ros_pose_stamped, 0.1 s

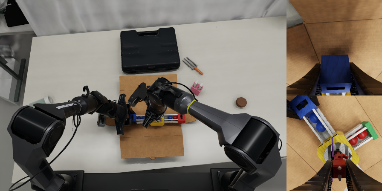R 250 -38 117, 5 0 -100, 82 -57 4, 17. L 252 58 32, -2 -55 -84, 100 -3 -1, 32. Camera -2 1 868, 39 1 -92, -1 -100 -2
right_pose: {position: {x: 0.2498, y: -0.0377, z: 0.1167}, orientation: {x: 0.887, y: 0.462, z: 0.024, w: 0.010}}
right_gripper: {position: 0.0166}
left_pose: {position: {x: 0.2521, y: 0.0583, z: 0.0324}, orientation: {x: 0.688, y: 0.667, z: -0.207, w: 0.197}}
left_gripper: {position: 0.0318}

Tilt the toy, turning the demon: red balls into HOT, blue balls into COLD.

right_pose: {position: {x: 0.2452, y: -0.0426, z: 0.1246}, orientation: {x: 0.971, y: 0.218, z: 0.077, w: 0.065}}
right_gripper: {position: 0.0000}
left_pose: {position: {x: 0.2521, y: 0.0494, z: 0.0342}, orientation: {x: 0.674, y: 0.665, z: -0.199, w: 0.252}}
left_gripper: {position: 0.0000}
